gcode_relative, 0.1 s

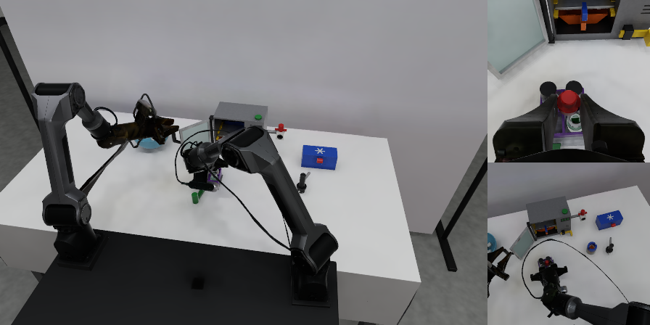R 384 44 105, 75 3 -66, 0 -100 -4, 21. L 442 186 200, 69 -68 -23, 72 68 16, 29. Camera -498 -229 888, 75 13 -65, 18 -98 0

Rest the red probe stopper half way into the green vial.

T1 G91 G1 X-0.5 Y0.1 Z-1.9 A-0.4 B-0.2 C0.6 S15.8
T2 G91 G1 X0.0 Y0.0 Z0.0 A0.0 B0.0 C0.0 S28.9
